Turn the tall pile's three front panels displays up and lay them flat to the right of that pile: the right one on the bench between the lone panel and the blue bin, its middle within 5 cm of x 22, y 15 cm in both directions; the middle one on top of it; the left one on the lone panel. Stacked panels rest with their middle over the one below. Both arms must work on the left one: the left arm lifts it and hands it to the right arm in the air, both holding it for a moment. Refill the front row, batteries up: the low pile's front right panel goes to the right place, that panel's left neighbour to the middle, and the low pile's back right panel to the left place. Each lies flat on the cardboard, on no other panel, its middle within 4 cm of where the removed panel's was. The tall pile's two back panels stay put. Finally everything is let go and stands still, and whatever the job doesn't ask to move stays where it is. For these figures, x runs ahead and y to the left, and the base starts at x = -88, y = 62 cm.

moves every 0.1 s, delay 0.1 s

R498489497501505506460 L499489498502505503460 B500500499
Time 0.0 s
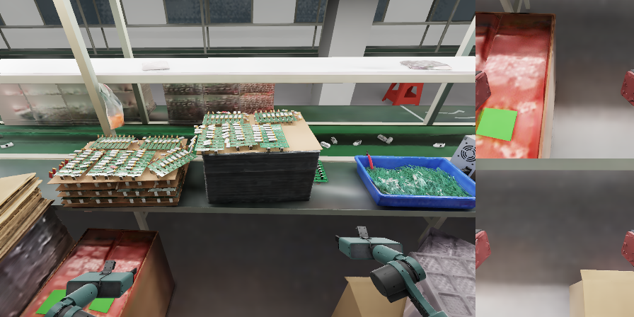C534 R598673376500565576600502499086e605640248 L397689357500567574600501499086e391643230 E500534

R495481493502509512460 L497477497505509507460
R490468490502510514460e499501494 L492464496506511509460
R487459487502510515469e498501496 L490456495506511508469
R486455487503509514481 L487452495506510508481
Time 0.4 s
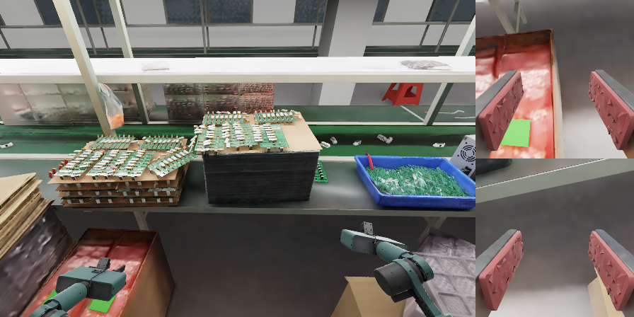C534 R596661373499561579597520486036e602641246 L395677356503562578598511487036e381641227 E500534

R484456487502509514492 L487452494506510509493
R483456486502509515500 L486452495506510509500
R482455487502509515500 L486452495506510509500
R482455488502509515500 L486452496506510509500
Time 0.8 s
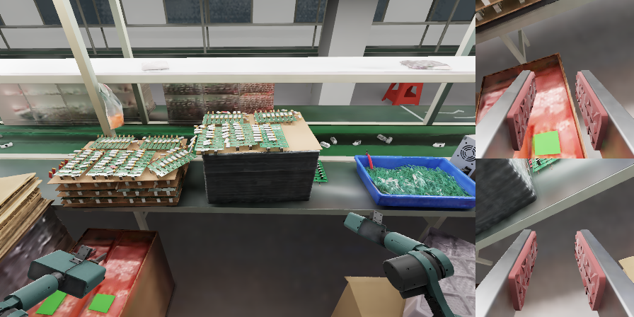C534 R590642368498557582587541474024e594641247 L390657354508556583593525474025e364634225 E500534

R482454488502509516500 L486452496506510508500
R481454487502509516500 L485452496506510508500
R481455488502508515500 L485452496507509509500
R481455488502508515500 L486452496507509509500
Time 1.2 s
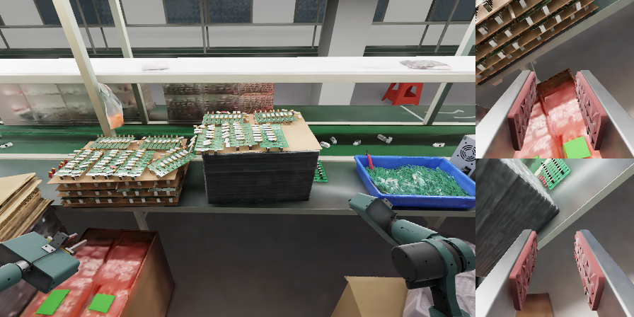C534 R584622363497553585570562464023e582638253 L384636352514549586585539464025e347622224 E500534

R481454488502508516500 L486453495507509509500
R480454488502507516500 L485453495507509509500
R480454488502507516500 L485453496507508509500
R481454488502507516500 L486453496507508509500
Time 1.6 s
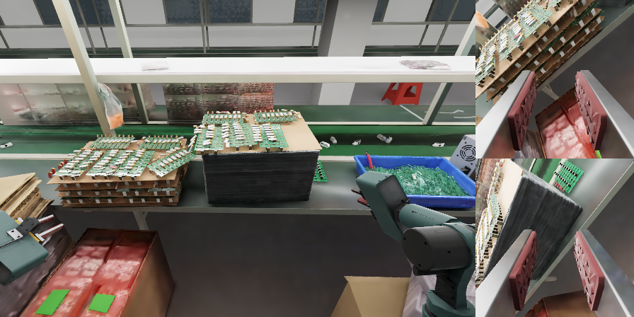C534 R577602358495549587548578459023e569631262 L377615350519541589574554459025e334606221 E500534

R481453489502507516500 L485453496507508508500
R483459490502506516500 L488460496507508508500
R484466492502506516500 L490466497507507508500
R491483495501503509500 L494482498504504504500
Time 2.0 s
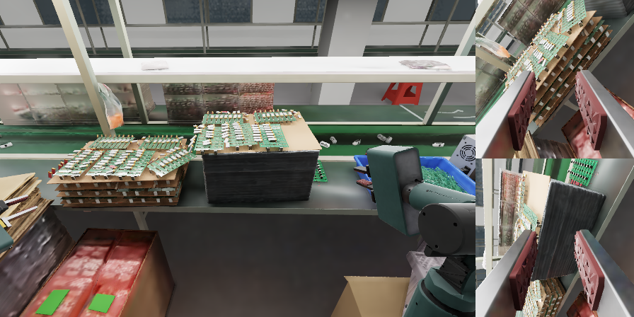C534 R570583354494544589522588458023e558621270 L372597348525534590560568458024e328593217 E500534

R496496499 L498496500
R498502500
R498502500
R498502499
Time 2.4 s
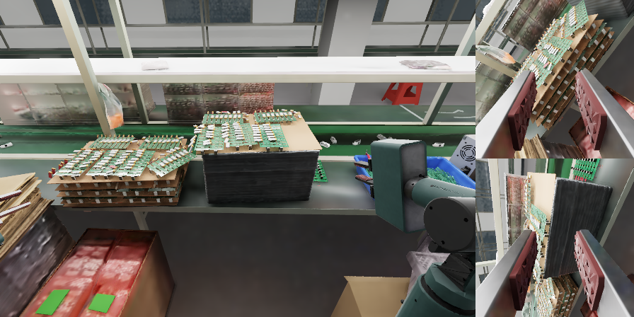C534 R569580353493543590516590458023e554618271 L371594348527533591558570458024e327590216 E500534

R498501499
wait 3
B505499500
B509497499
B514496499
